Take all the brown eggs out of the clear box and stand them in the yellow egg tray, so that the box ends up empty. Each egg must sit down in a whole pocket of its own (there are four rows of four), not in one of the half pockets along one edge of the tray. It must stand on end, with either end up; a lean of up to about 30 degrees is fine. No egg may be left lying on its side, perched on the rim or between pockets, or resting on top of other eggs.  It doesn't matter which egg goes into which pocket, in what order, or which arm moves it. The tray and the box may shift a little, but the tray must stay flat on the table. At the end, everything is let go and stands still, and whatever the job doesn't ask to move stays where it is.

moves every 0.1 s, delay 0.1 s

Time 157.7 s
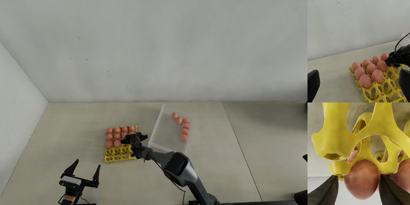C550 R472725369480564574403498475048 L431683311514512598598515484099

R503473496
R504465496
R516467503500502500500
R528473511499504499500
R534480515499505499500
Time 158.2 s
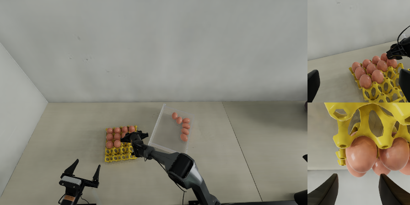C550 R475715369480565573403497476048 L431683311514512598598515484099

R541488520497508499500
R543492520496510500500
R542494520496511500500
R542495520496512500500
R543495520496513499500
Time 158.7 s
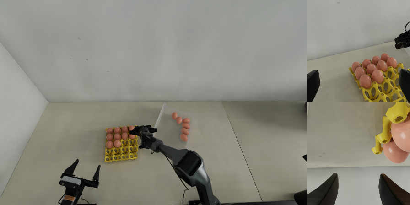C550 R489713377489568572401497487048 L431683311514512598598515484099

R542494521496513499500
R541493522496513500500
R541495522496513500500
R541498521496512500500
R541501521495512499500
